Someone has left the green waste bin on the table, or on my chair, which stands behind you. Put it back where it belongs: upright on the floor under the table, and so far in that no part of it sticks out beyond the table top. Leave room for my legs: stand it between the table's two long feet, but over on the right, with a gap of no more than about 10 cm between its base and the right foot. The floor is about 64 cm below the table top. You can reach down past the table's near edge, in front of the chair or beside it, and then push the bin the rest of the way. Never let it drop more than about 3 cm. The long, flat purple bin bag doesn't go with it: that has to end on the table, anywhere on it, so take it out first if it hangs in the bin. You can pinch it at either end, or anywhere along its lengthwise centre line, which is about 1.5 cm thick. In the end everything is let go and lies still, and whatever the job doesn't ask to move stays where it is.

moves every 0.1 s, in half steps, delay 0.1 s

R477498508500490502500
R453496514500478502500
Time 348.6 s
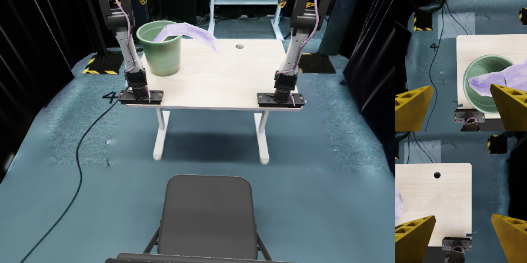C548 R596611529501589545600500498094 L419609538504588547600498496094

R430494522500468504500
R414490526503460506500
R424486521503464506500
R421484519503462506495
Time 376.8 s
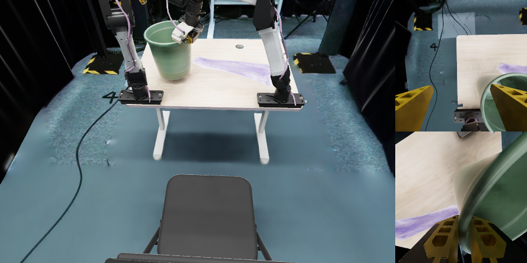C548 R482636499478596517416473546012 L419609538504588547600498496094

R556466429505518506490
R543468446503514506490
R541476446503514506490
R547486446504516504490
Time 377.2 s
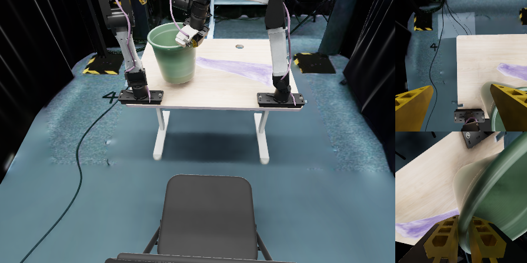C548 R487633488478596519418471549012 L419609538504588547600498496094

R558492435504516500490
R548486450504514502490
R546482450505512506490
R552486449505514506490
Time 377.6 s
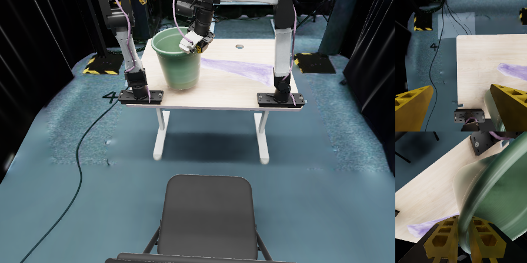C548 R492634477479596520419472552012 L419609538504588547600498496094

R561490438506514503490
R548488452504510504490
R546488452504510504490
R548492452504512504490
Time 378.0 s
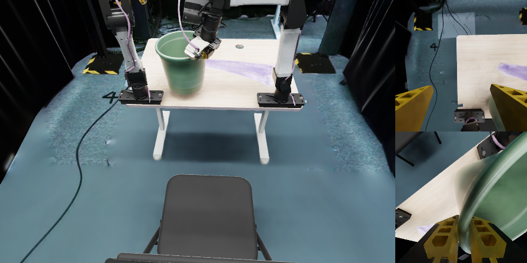C548 R498633466478595521421470553012 L419609538504588547600498496094

R555494443506510503490
R548492456504508504490
R546488458504508504490
R546488456504510504490
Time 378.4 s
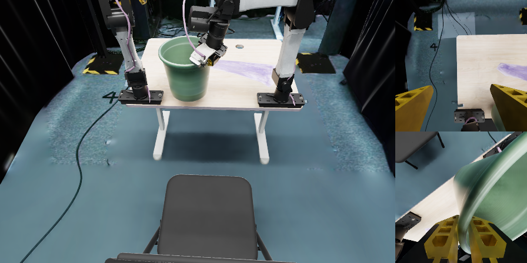C548 R502633455476595521421469553012 L419609538504588547600498496094

R549490445504508504490
R544492458504506502490
R545492460502508502490
R547492460504510502490
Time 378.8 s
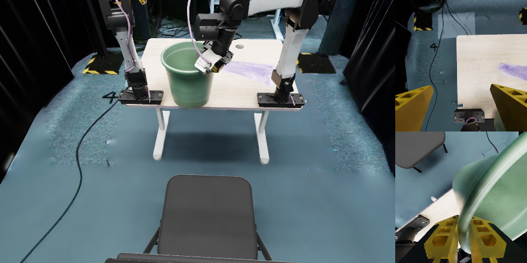C548 R506633444474595520421468552012 L419609538504588547600498496094

R550490449504508504490
R543490462504506502490
R541492466504510502490
R543494464504512502490
